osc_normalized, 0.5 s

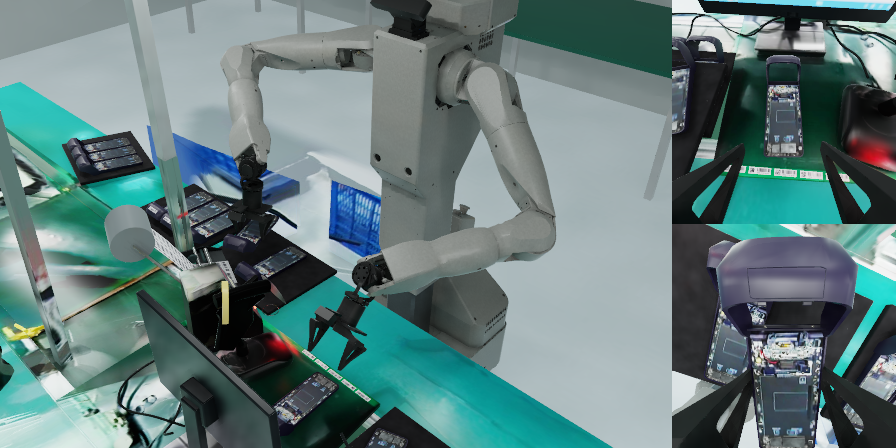R 515 -218 71, 19 7 -98, 35 -93 0, 75. L 738 313 94, 72 2 -70, 4 -100 0, 90. Base. Camera 1575 1149 1276, -60 -57 -56, -69 72 0

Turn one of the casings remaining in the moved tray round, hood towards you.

[-0.050, 0.005, -0.028, 0.002, 0.023, 0.407, -0.51, -0.375, 0.023, 0.031, -0.002, 0.005, 0.006, -0.99, 0.000, 0.000, 0.000]
